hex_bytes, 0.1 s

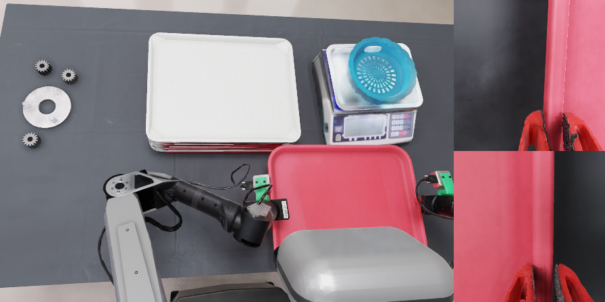R 674 878 122, -1 96 28, 100 0 4, 9. L 235 883 106, 43 85 31, 89 -46 4, 9. Camera 1010, 12 95 28, 99 -13 0

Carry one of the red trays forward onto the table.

7E180B849800800800FFF7DD7E7840800800800FFF
